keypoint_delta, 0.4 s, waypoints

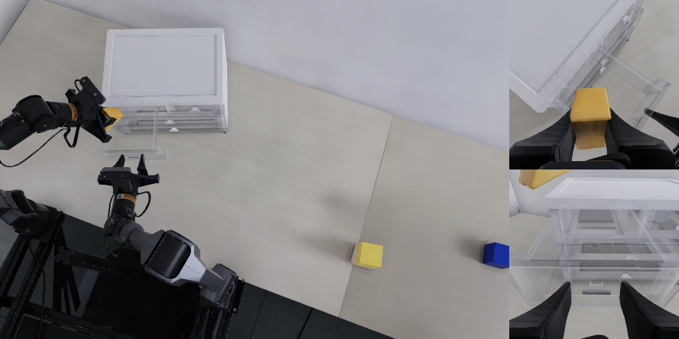R -336 1143 388, -2 34 94, 100 0 2, 49. L -376 1023 466, 36 85 37, 64 6 -77, 23. Camera 1328, 1 95 30, 100 -1 0

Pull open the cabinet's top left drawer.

R501499499497498500506497500 L533518509479507500510510466
